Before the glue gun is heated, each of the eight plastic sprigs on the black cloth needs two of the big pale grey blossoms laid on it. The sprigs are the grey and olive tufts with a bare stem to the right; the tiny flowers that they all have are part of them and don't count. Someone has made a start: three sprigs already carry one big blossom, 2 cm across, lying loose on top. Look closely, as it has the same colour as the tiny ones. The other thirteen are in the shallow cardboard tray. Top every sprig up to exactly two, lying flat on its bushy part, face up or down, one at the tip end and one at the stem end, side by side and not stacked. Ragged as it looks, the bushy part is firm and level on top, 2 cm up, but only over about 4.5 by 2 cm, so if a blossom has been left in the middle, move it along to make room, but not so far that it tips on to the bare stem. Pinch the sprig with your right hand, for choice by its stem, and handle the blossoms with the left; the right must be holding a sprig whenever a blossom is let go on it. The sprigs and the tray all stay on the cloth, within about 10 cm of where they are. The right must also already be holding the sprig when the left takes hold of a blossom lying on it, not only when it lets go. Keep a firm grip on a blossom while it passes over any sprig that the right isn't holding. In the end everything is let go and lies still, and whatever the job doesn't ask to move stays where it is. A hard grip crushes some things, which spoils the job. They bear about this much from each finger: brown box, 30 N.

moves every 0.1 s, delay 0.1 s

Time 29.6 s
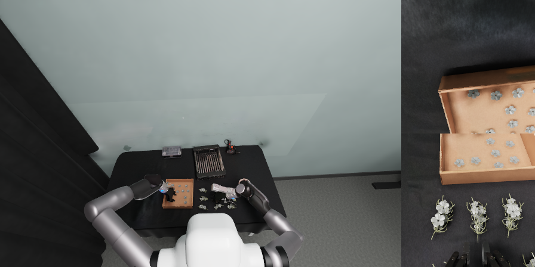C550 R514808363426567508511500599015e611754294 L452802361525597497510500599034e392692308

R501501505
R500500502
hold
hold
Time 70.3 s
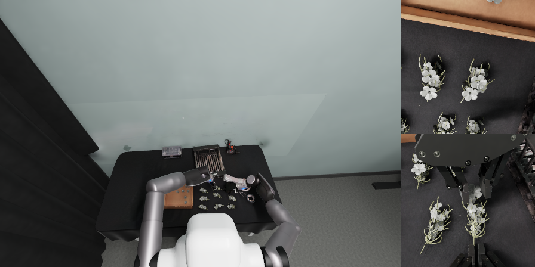C550 R535818384427567512516500599003e609749304 L525809385526596505481500598018e448706335

L520513497e515520498
L511512497
L501509500
L500505499
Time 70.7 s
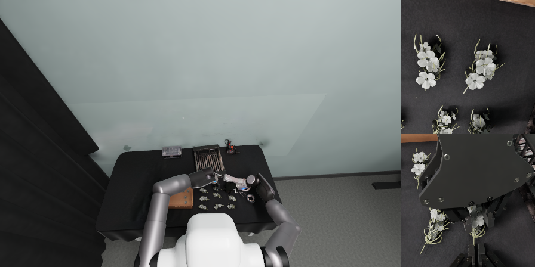C550 R535818384427567512516500599003e609749304 L531813384526596505481500598018e453711335

L499503499
L498503500
L498503500500500501514e496509499
L498503500500500501512e495510499
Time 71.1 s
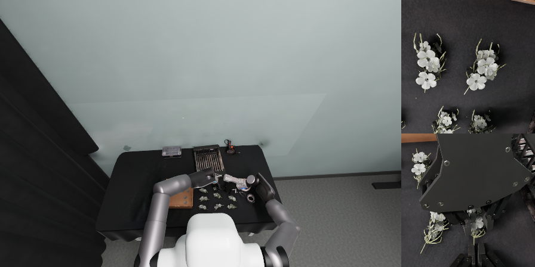C550 R535818384427567512516500599003e609749304 L531813384524597506482499598021e453712335

L501501498499499499509
L498500501
L498499502
L499498501
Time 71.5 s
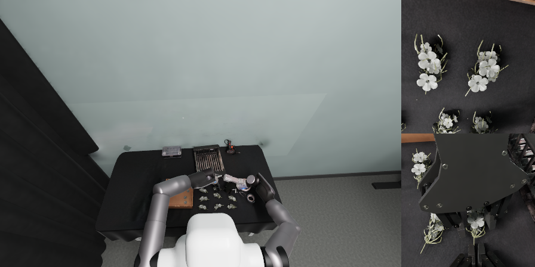C550 R535818384427567512516500599003e609749304 L531814384525597505481500598029e451713335

L492488499
L485477499
L474472500e464487501
L466474498e458487499
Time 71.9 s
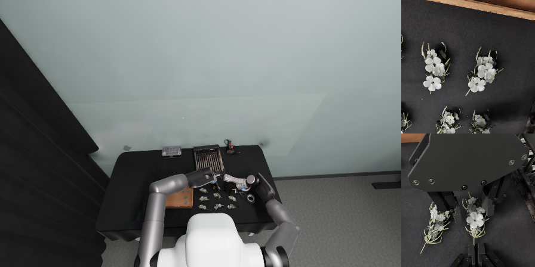C550 R535818384427567512516500599003e609749304 L525807383525597505482500598029e446709335

L478484498
L493493501
L501498500
hold
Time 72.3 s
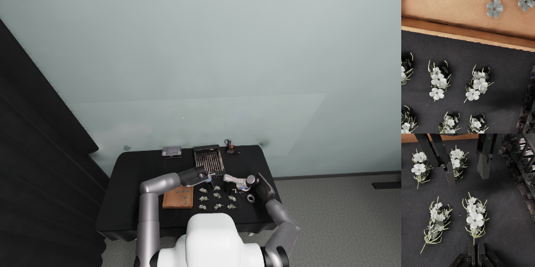C550 R535818384427567512516500599003e609749304 L520804382525597505481500598029e438707335

hold
L501498501
hold
hold
hold
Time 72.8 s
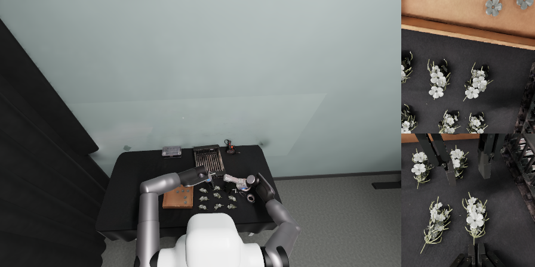C550 R535818384427567512516500599003e609749304 L520803383525597505481500598029e437707335

hold
hold
L485499504500494500500
L471498507500489500500
L474499507500491500500
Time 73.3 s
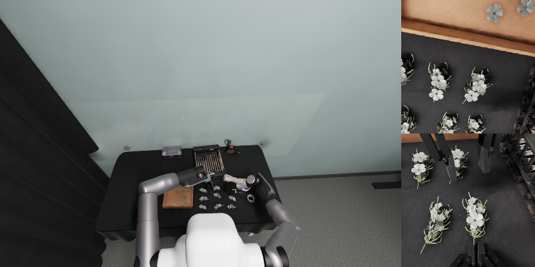C550 R535818384427567512516500599003e609749304 L514803384524597507474499597029e434707334

L476498505500491499500
L471498507500488499500
L471499507500489500500e480495494
L473498506500490500500e482492494
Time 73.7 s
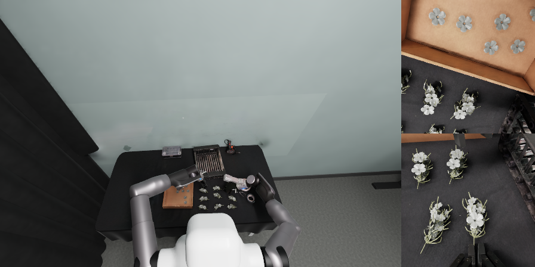C550 R535818384427567512516500599003e609749304 L503803386524597510460500592029e424708331

L468496509500489500500
L465497511500488500500
L470497509500489500500
L475498505500490500500
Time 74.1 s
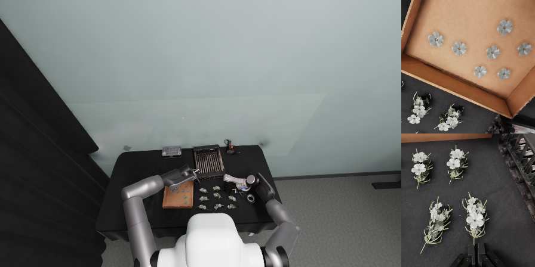C550 R535818384427567512516500599003e609749304 L491801389522597514446500584029e417707328

L477498506500491500500e488491494
L480500505500492500500e491488496
L478499508501493501500
L481500506501494500500
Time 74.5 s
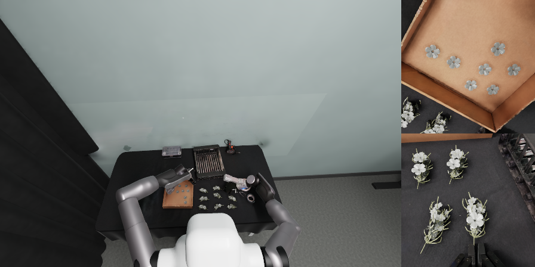C550 R535818384427567512516500599003e609749304 L482801391520597516437500578029e412705326

L484502505501495500500
L492501502500497500500e499493499
L494502501e501490501
L492502504
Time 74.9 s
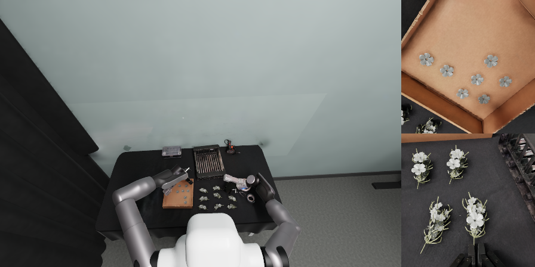C550 R535818384427567512516500599003e609749304 L478802392519597517433500574029e410704325

L493502504
L494502504
L494503504
L494503503
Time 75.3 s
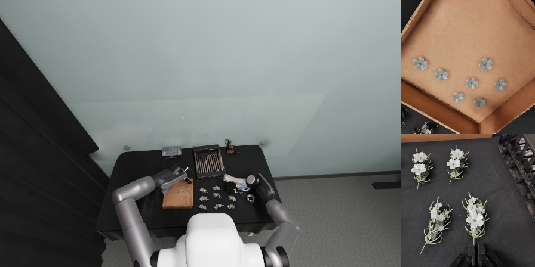C550 R535818384427567512516500599003e609749304 L476803393519597517434500575029e410703325

L494504502e501494501
L494505502e502494501
L495503503
L499500502
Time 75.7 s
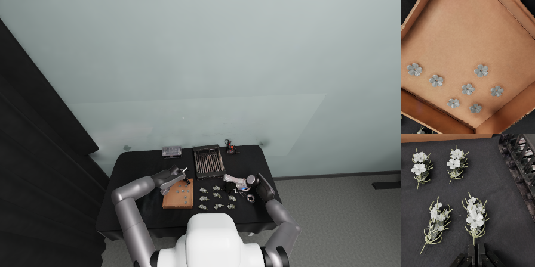C550 R535818384427567512516500599003e609749304 L473805393519597517433500574029e410702325

L501499502
L501499502
L501499502
L501499502
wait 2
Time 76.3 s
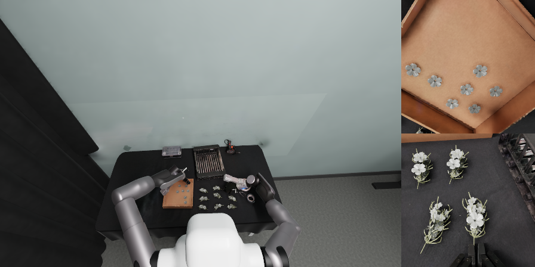C550 R535818384427567512516500599003e609749304 L473805393519597517433500574029e410703325

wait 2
L496511496500500500505
L493521493500500500505
L490531490
L491533491
L493526495
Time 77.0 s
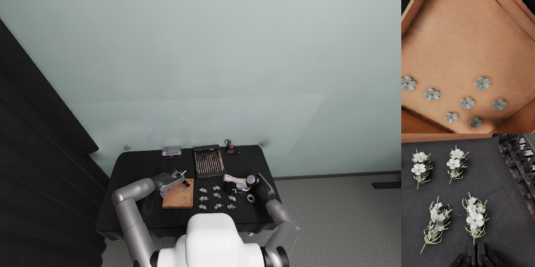C550 R535818384427567512516500599003e609749304 L472814391520596518434500575034e410706325

L496518497
L500509499
L500506498
L500503499500500500494
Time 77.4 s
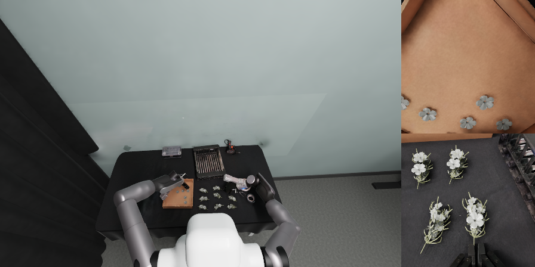C550 R535818384427567512516500599003e609749304 L471818391519597517433500574034e410708325

L500503499500500500494
L500503498500500500488
L500503497499500500488
L500503497499500500488
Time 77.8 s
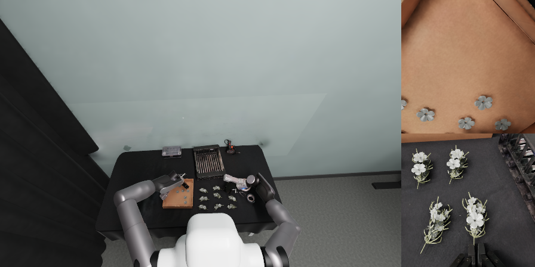C550 R535818384427567512516500599003e609749304 L470819391519596518433499574021e410708325

L500502498499500500489
L501493498500500500490
L501484498500500500494
L509472500500500500494
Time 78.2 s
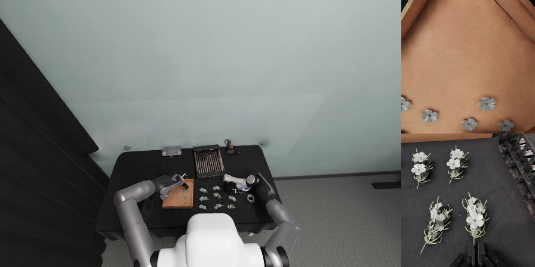C550 R535818384427567512516500599003e609749304 L471816389519597516433500575018e410707325

L515465502501499500494
L520468502501500499504
L520474501
L512485501
